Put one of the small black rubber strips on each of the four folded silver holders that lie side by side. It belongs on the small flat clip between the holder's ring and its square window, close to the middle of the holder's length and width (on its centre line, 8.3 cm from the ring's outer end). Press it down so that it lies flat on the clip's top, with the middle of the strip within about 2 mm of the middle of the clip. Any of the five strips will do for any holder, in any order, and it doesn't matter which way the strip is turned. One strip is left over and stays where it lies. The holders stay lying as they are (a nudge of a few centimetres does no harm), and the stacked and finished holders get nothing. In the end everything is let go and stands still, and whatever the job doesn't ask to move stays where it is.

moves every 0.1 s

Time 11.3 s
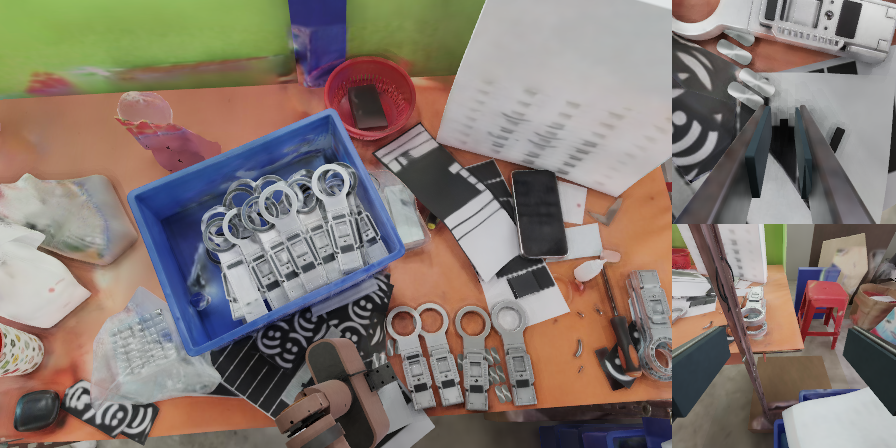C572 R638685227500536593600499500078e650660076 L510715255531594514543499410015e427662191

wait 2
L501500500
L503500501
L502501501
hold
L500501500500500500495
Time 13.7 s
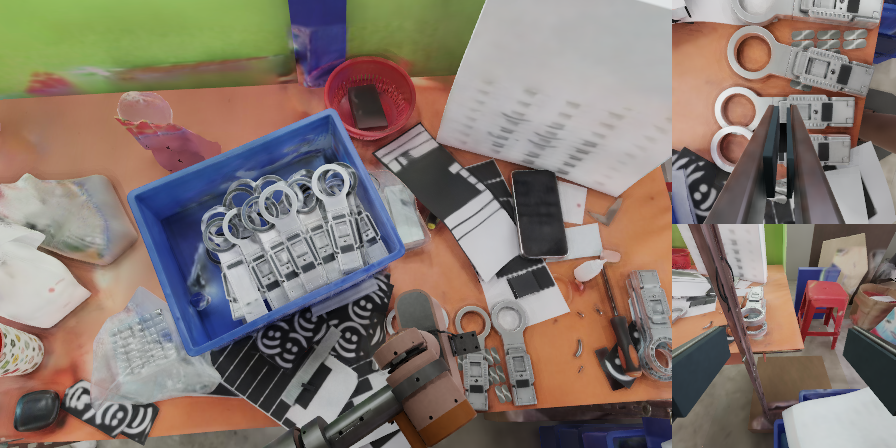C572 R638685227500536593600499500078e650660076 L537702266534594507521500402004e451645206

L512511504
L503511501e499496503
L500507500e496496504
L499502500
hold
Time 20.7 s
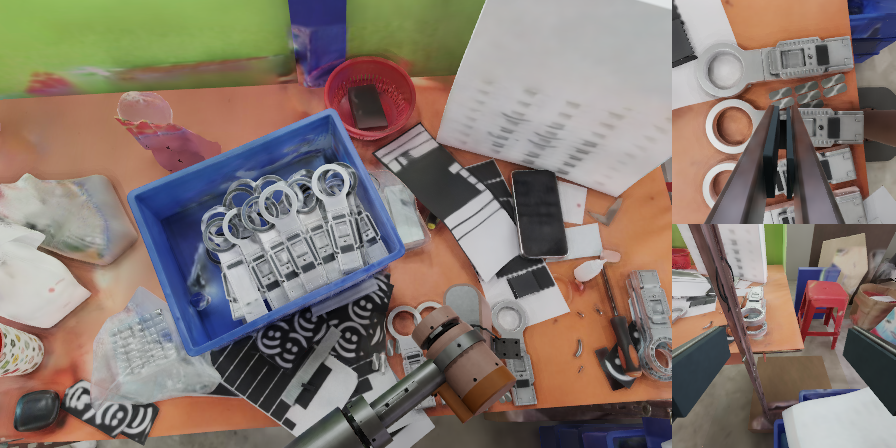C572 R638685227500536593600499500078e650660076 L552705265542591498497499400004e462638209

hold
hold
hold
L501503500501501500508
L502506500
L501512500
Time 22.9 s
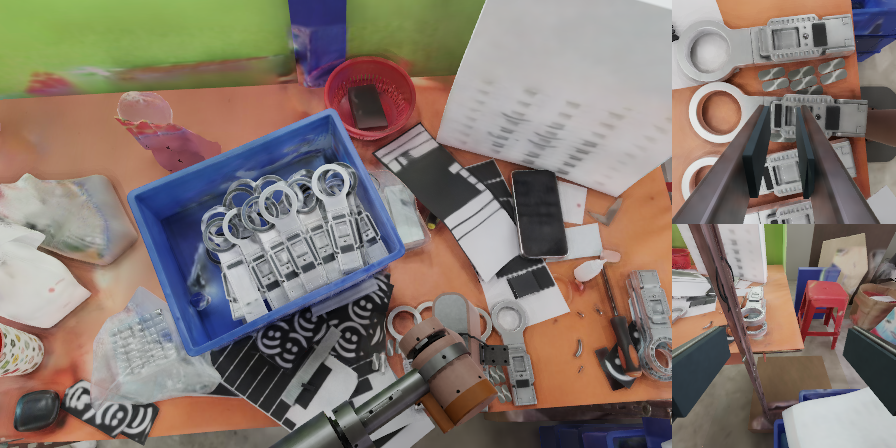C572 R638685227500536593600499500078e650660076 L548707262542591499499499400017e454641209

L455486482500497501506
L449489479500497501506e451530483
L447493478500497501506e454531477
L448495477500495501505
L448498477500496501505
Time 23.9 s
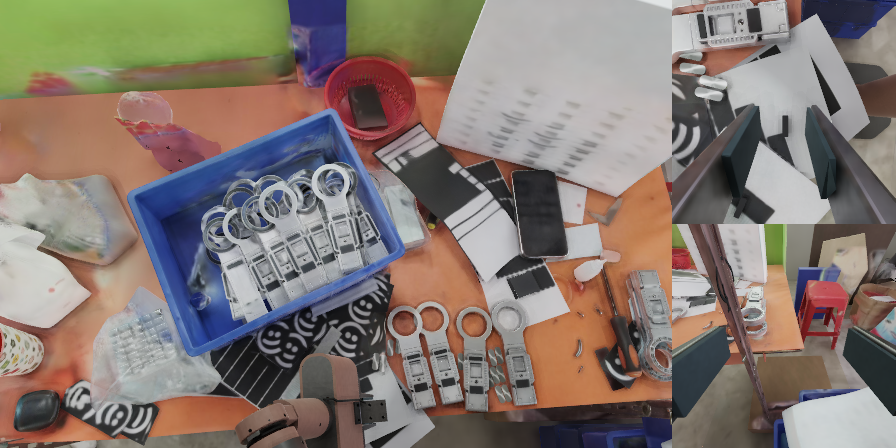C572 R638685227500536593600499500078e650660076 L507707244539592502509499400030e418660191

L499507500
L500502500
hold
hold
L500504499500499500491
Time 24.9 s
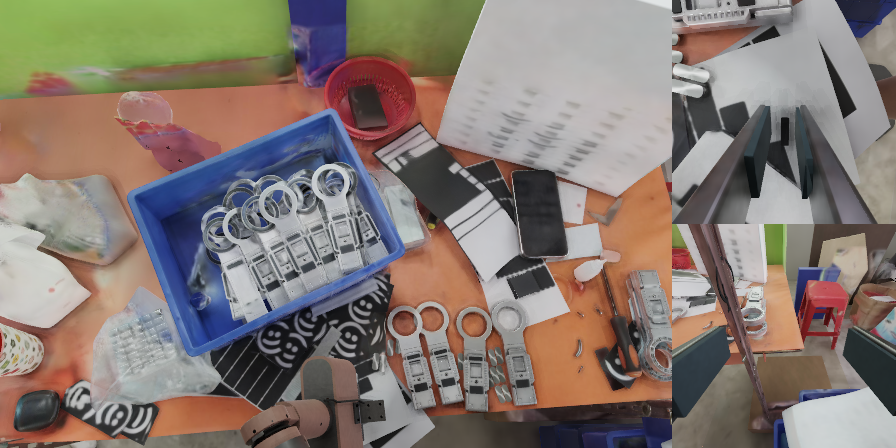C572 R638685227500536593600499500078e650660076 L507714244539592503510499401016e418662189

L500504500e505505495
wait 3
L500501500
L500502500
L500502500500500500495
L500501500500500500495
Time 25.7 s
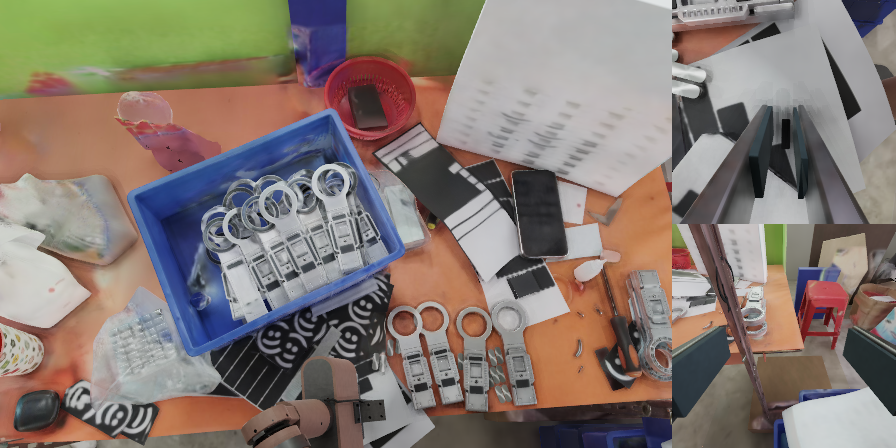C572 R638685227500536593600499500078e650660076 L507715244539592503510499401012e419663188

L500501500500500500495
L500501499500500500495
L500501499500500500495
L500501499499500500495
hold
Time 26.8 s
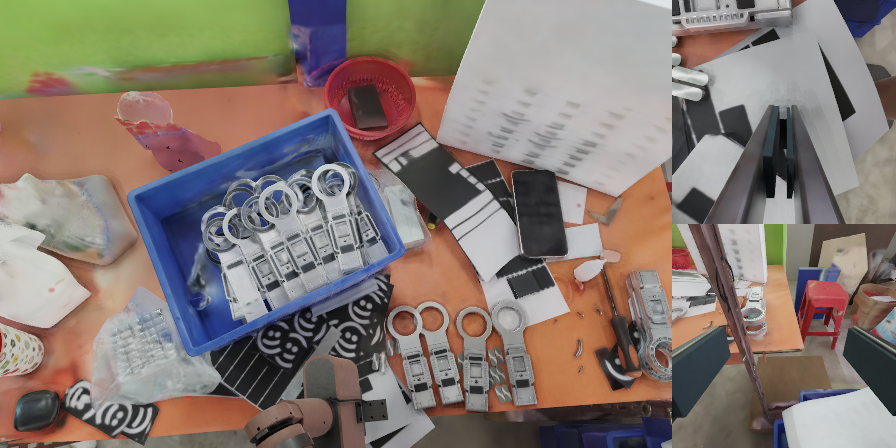C572 R638685227500536593600499500078e650660076 L509712245539592502510498401004e421662189

L536475514502500495500
L548477519501500493500
L554481521501500493500
L556486521501500493500
L557488522501500492500
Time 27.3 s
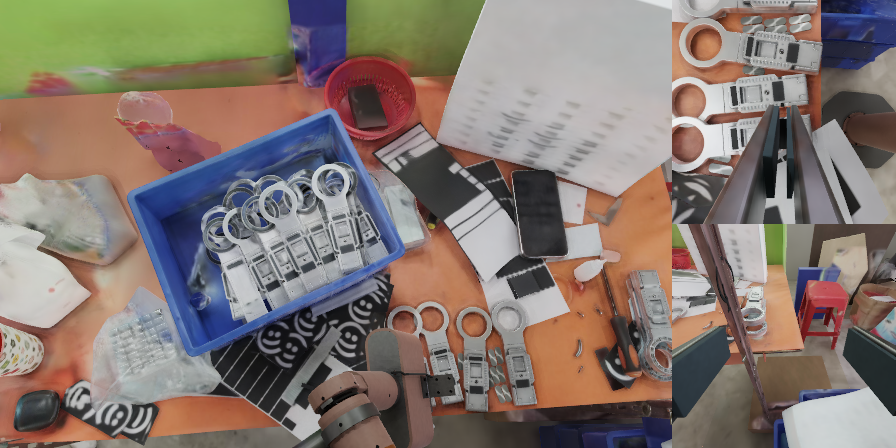C572 R638685227500536593600499500078e650660076 L534703254549587504510499400004e438657197

L558490522501500492500
L557492521501500493500e535477517
L556494521501500493500e534473518
L553497521502500493500
L542502516501500495500
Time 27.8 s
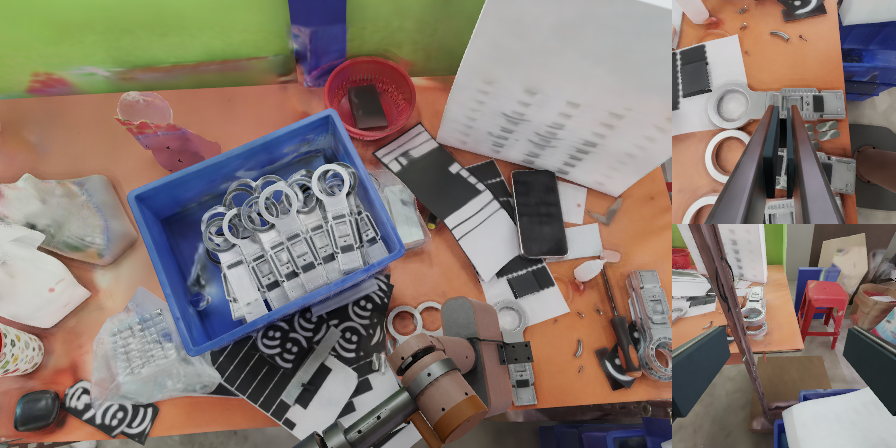C572 R638685227500536593600499500078e650660076 L562701264560580506509500400004e457647203

L533505511500500496500e522475512
L517510507e508483510
L503512504
L500506502
hold
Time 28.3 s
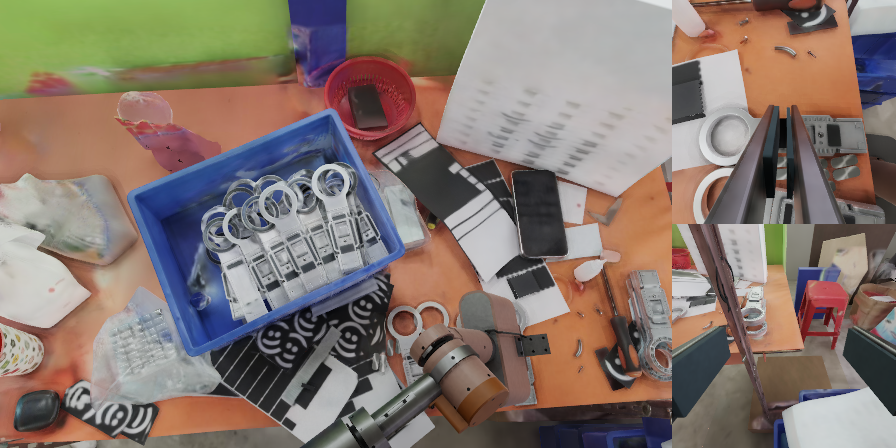C572 R638685227500536593600499500078e650660076 L569705267562578505510499400004e462641206

hold
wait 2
L501503501500500500508
L501506501
L500511501
L500515500
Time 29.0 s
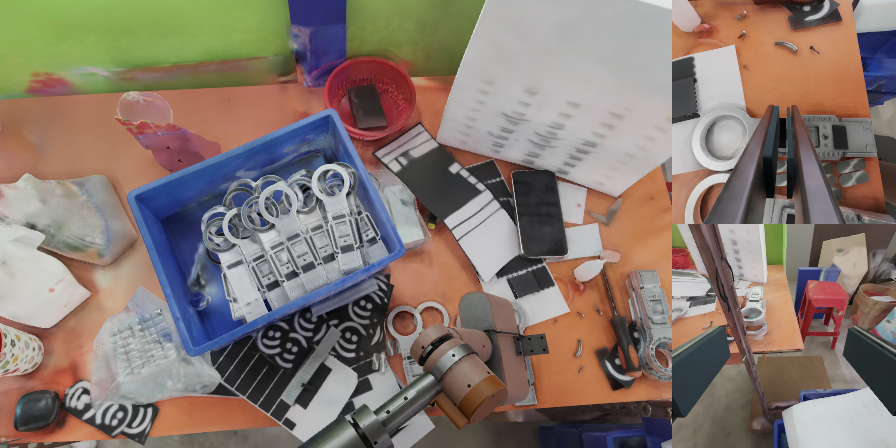C572 R638685227500536593600499500078e650660076 L569708267563578505509499400004e462640207

L500514500
L500511500
L499508500
L499506501
L500503500
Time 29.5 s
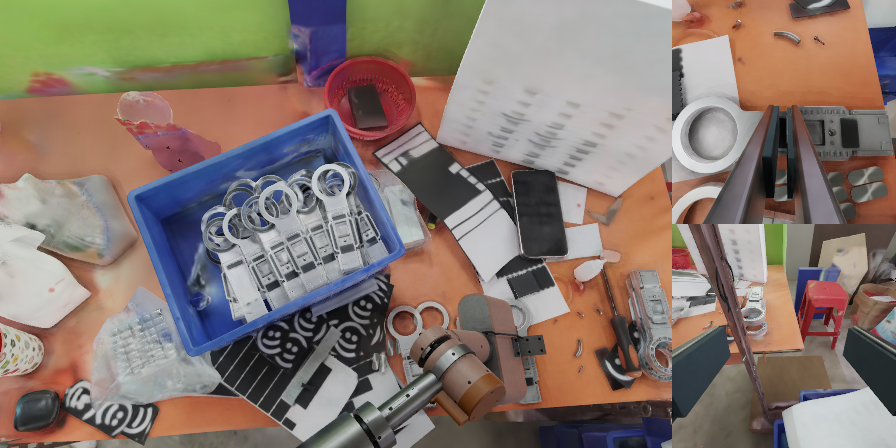C572 R638685227500536593600499500078e650660076 L570712267563577506509500400004e463638208

Le500503498
Le500505497
hold
L499499500500500500514
L499497500500500500505
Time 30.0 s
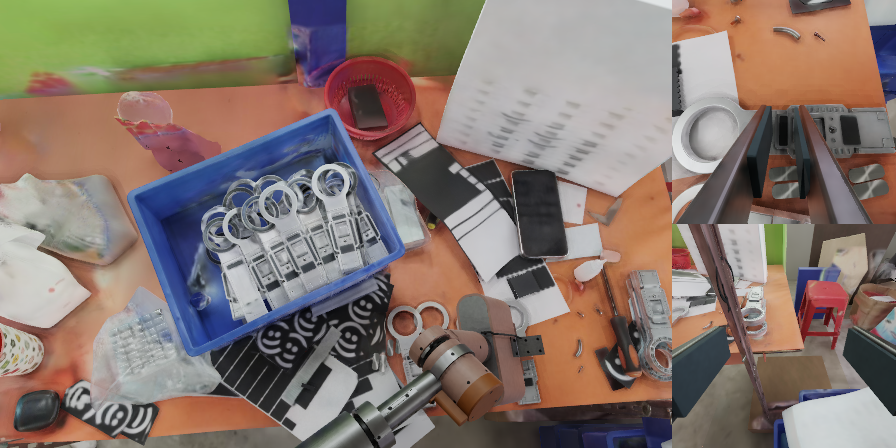C572 R638685227500536593600499500078e650660076 L569712267563578506510499400013e462638209

L498490500500500500504
L497484500500500500505e494509496
L485475499501500500515e479515496
L474468498500500499513
L470472499501500499515
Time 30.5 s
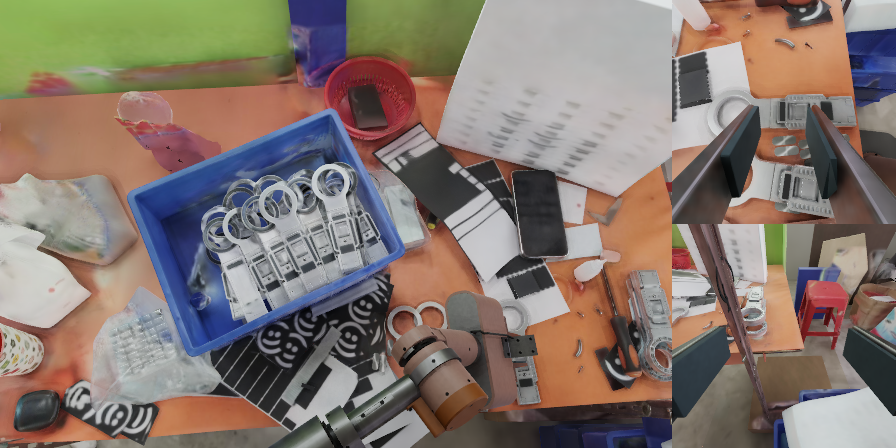C572 R638685227500536593600499500078e650660076 L562702266563578505510499400034e453642208

L471477499501500500511
L479484499501501500506e482509496
L488489500e492508495
L496494500
L499498501
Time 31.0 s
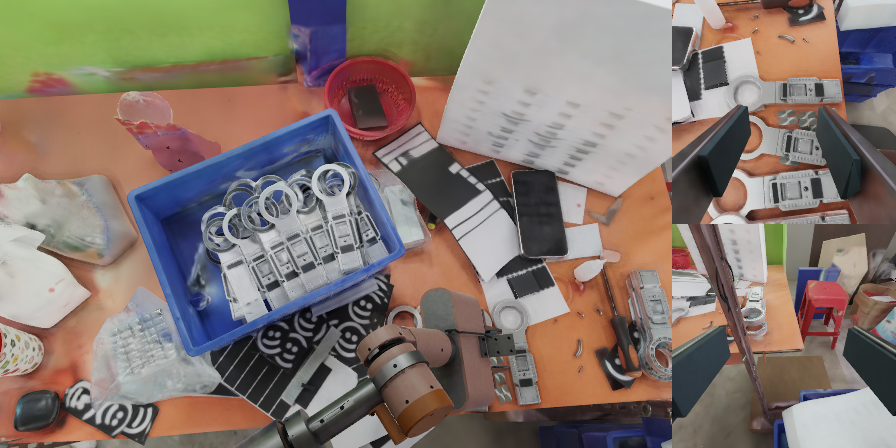C572 R638685227500536593600499500078e650660076 L554696266562578506509500400044e445644208

hold
hold
hold
hold
hold
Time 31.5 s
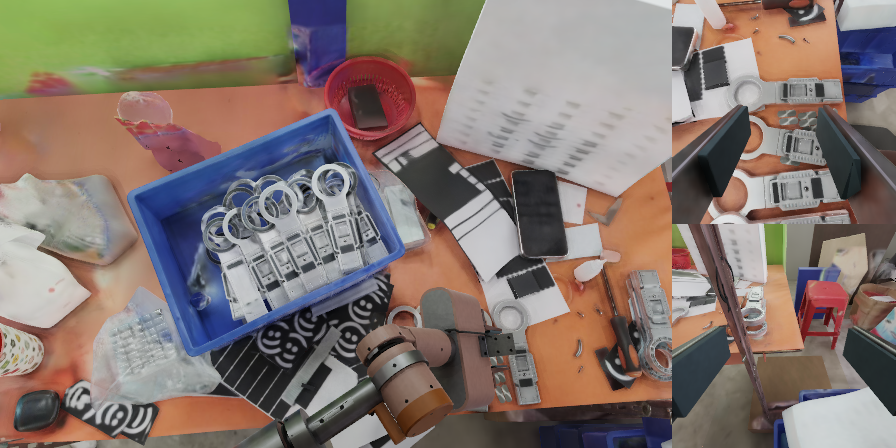C572 R638685227500536593600499500078e650660076 L554696266562578506509500400044e445644208

hold
hold
hold
hold
hold
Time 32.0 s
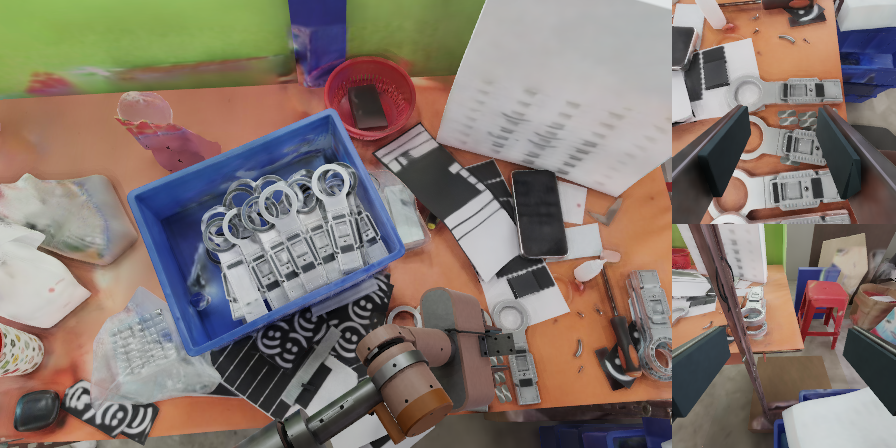C572 R638685227500536593600499500078e650660076 L554696266562578506509500400044e445644208

hold
hold
hold
hold
hold
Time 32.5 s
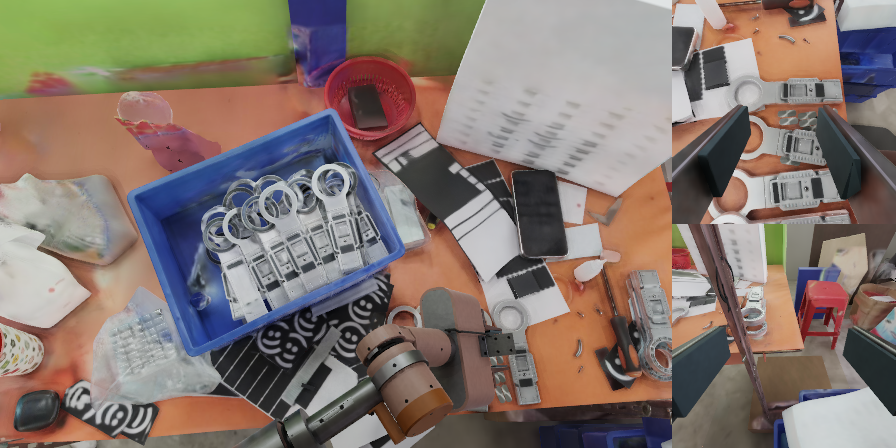C572 R638685227500536593600499500078e650660076 L554696266562578506509500400044e445644208

done
